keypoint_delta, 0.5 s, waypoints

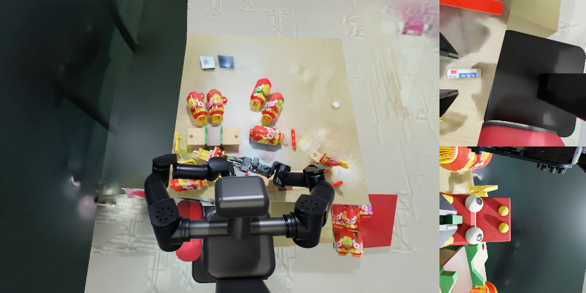R 49 1190 321, -94 8 32, 33 0 95, 10. L 53 1260 170, 5 96 -27, -98 0 -20, 36. Camera 1326, -1 95 32, 100 1 0

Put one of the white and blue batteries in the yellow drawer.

R500500500503500510497500491 L503549487506500500497500501
